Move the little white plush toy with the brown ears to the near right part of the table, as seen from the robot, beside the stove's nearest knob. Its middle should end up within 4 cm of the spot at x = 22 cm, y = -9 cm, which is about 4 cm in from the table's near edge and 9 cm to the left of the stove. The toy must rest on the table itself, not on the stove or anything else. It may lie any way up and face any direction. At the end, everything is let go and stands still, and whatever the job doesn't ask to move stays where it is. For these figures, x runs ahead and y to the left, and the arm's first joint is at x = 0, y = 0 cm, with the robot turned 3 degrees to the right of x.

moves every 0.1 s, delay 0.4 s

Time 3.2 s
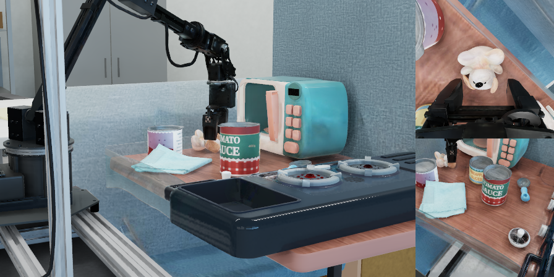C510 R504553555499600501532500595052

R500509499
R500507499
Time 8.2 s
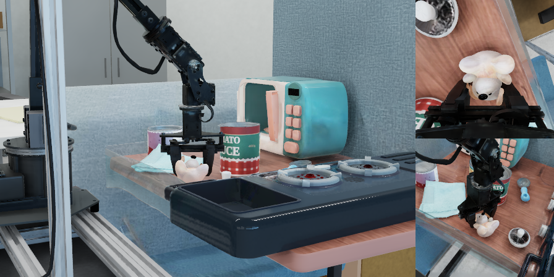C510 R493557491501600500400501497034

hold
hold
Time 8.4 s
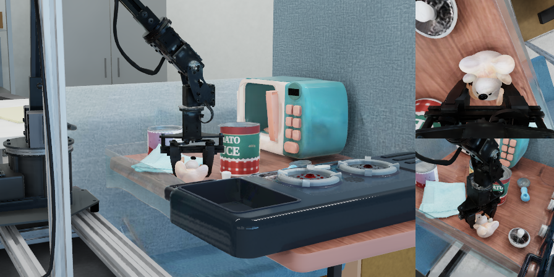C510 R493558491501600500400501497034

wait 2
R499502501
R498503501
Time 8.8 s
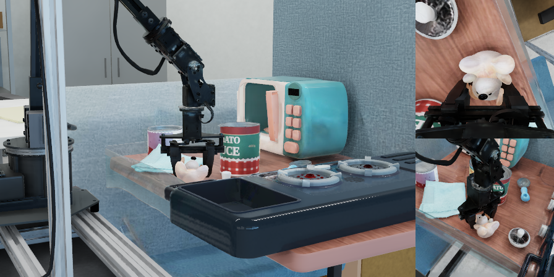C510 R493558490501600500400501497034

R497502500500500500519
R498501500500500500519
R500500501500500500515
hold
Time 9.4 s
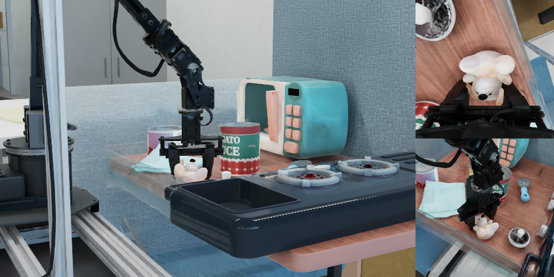C510 R492559490501600500400501497042

hold
R501495501
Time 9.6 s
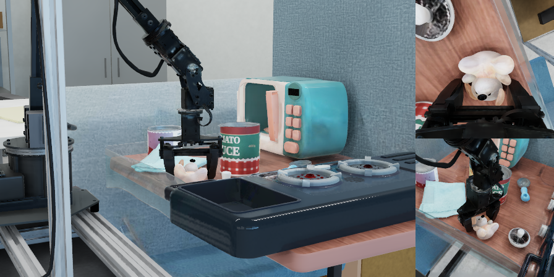C510 R492559490501600500400501497051

R502491501
R502485501
R502481501
R503472501
R503467501
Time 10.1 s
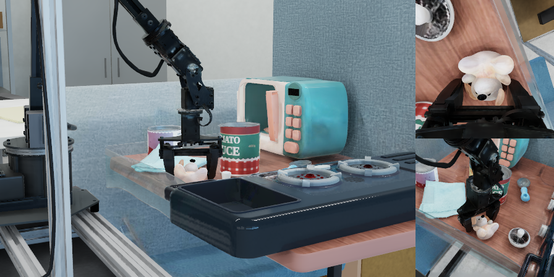C510 R492559490500600500400500497051

R503462501
R503459501
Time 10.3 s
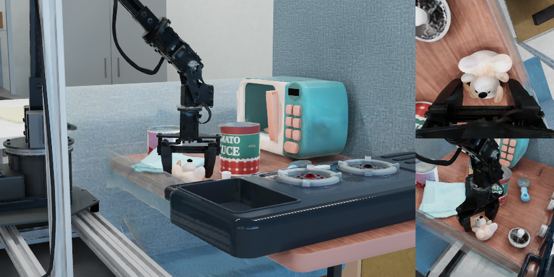C510 R491556490498600499400498497051

R503474501501500497500
R503490502
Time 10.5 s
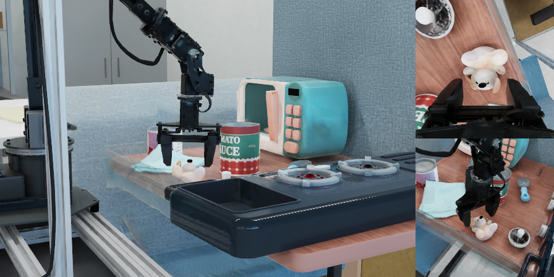C510 R491551490498600499400498497051

R500496501
R500497500
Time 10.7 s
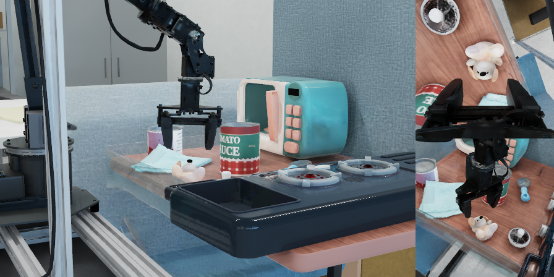C510 R491544490498600499400498497051

R501497500
R500497501
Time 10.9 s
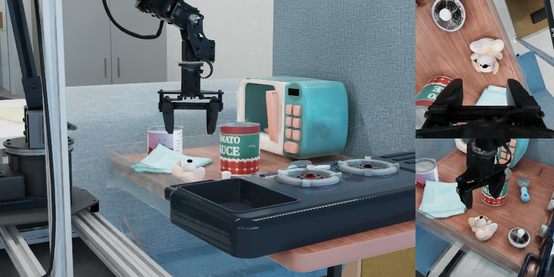C510 R492540490499600500400499496051

R500498501
hold
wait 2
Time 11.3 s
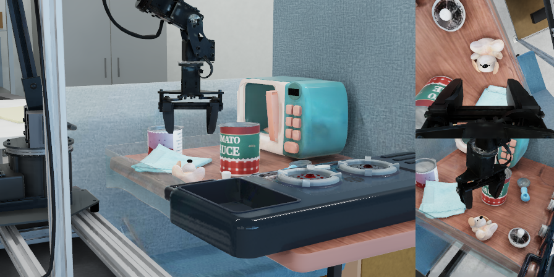C510 R492540490500600500400500496051

hold
hold
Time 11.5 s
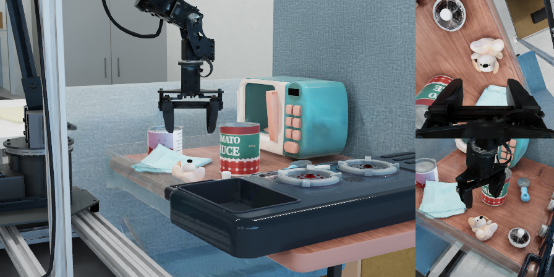C510 R492540490500600500400500496051

hold
hold
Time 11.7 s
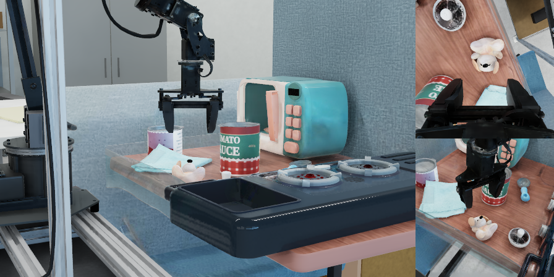C510 R492540490500600500400500496051

hold
hold
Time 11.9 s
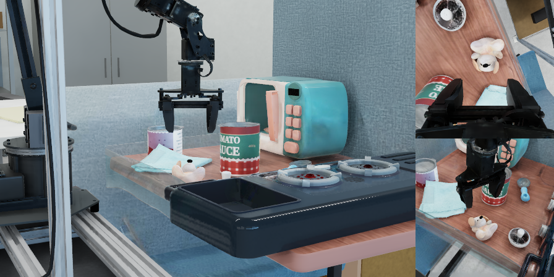C510 R492540490500600500400500496051

hold
hold
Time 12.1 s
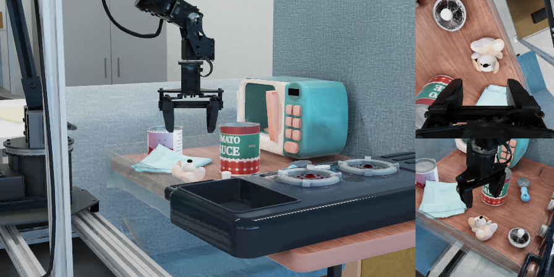C510 R492540490500600500400500496051

hold
hold
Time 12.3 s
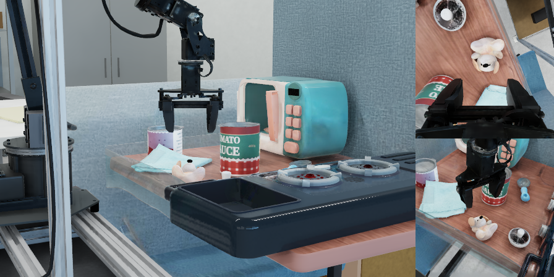C510 R492540490500600500400500497051

done
